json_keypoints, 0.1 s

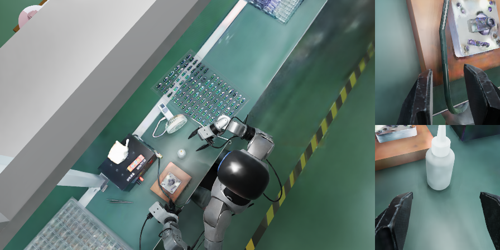R 219 -50 67, 35 83 -45, 92 -39 0, 59. L 158 219 67, 46 -42 -78, -19 -91 38, 24. Camera 115 142 1213, 15 -21 -97, -81 -59 0
{"right": {"points": [177.8, -148.6, 120.6, 183.0, -34.4, 66.9, 255.5, -64.7, 67.0]}, "left": {"points": [103.2, 269.9, 161.1, 153.9, 199.0, 75.7, 162.4, 239.1, 59.0]}}

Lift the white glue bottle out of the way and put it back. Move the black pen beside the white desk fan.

{"right": {"points": [183.8, -127.8, 110.2, 188.8, -13.5, 56.8, 261.2, -43.5, 56.9]}, "left": {"points": [108.2, 265.7, 152.6, 159.0, 194.9, 67.2, 167.4, 234.5, 50.6]}}
